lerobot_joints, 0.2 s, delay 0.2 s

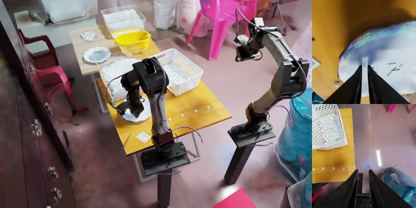R joints -12 68 72 -65 -7 -12, 274 -268 259, 48 2 -87, 3 -100 -1, 23. L joints 11 104 56 -42 0 -81, 285 286 21, -1 0 -100, 100 4 -1, 11. Camera -559 448 991, 66 -21 -72, -31 -95 -1
{"right_j1.pos": -11.7, "right_j2.pos": 68.3, "right_j3.pos": 71.9, "right_j4.pos": -65.5, "right_j5.pos": -6.7, "right_j6.pos": -11.9, "right_grip.pos": 25, "left_j1.pos": 11.2, "left_j2.pos": 104.3, "left_j3.pos": 55.9, "left_j4.pos": -42.0, "left_j5.pos": 0.1, "left_j6.pos": -81.3, "left_grip.pos": 13}

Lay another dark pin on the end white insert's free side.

{"right_j1.pos": -11.7, "right_j2.pos": 68.3, "right_j3.pos": 71.9, "right_j4.pos": -65.5, "right_j5.pos": -6.7, "right_j6.pos": -11.9, "right_grip.pos": 26, "left_j1.pos": 11.6, "left_j2.pos": 104.8, "left_j3.pos": 55.4, "left_j4.pos": -41.1, "left_j5.pos": -0.1, "left_j6.pos": -81.1, "left_grip.pos": 13}
